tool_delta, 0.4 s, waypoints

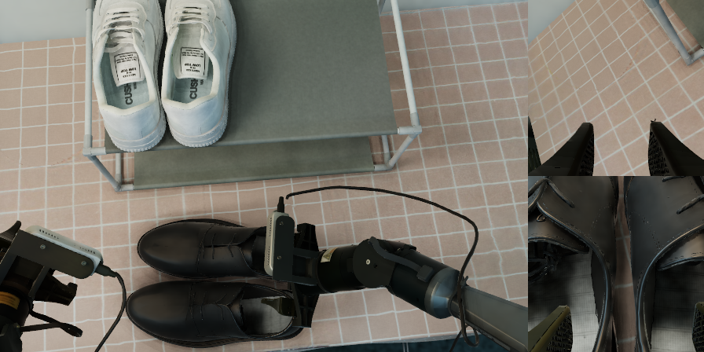R 13 865 102, -62 78 2, 7 3 100, 64. L -296 702 133, -15 67 72, 80 51 -31, 28. Camera 956, 0 96 29, 100 0 0

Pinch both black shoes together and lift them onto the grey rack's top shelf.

R504502532499500500459 L499501503500499500501
